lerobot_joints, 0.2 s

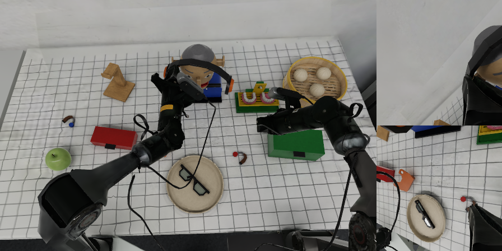R joints -1 84 -62 33 61 -15, 316 -206 180, 25 46 -85, 6 -89 -46, 0. L joints -45 104 -71 -62 -47 103, 465 44 279, 100 -6 -5, -8 -61 -79, 5. Camera 4 3 857, 44 1 -90, -3 -100 -3
{"right_j1.pos": -1.4, "right_j2.pos": 83.7, "right_j3.pos": -62.3, "right_j4.pos": 32.6, "right_j5.pos": 61.0, "right_j6.pos": -14.8, "right_grip.pos": 0, "left_j1.pos": -44.7, "left_j2.pos": 104.3, "left_j3.pos": -70.8, "left_j4.pos": -62.0, "left_j5.pos": -47.4, "left_j6.pos": 102.7, "left_grip.pos": 5}

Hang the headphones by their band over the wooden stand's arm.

{"right_j1.pos": -1.4, "right_j2.pos": 83.7, "right_j3.pos": -62.3, "right_j4.pos": 32.6, "right_j5.pos": 61.0, "right_j6.pos": -14.8, "right_grip.pos": 0, "left_j1.pos": -47.2, "left_j2.pos": 101.1, "left_j3.pos": -67.9, "left_j4.pos": -65.3, "left_j5.pos": -49.2, "left_j6.pos": 104.9, "left_grip.pos": 0}
